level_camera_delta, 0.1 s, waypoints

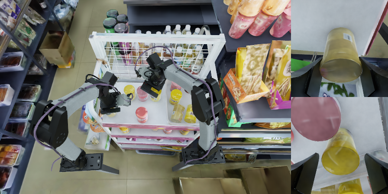R 45 810 464, -31 94 14, 43 1 90, 87. L -216 828 362, 17 99 2, 6 1 -100, 62. Camera 896, -1 89 46, 100 1 0

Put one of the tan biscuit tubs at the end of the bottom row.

R505444498510510506501 L500500499500501498493
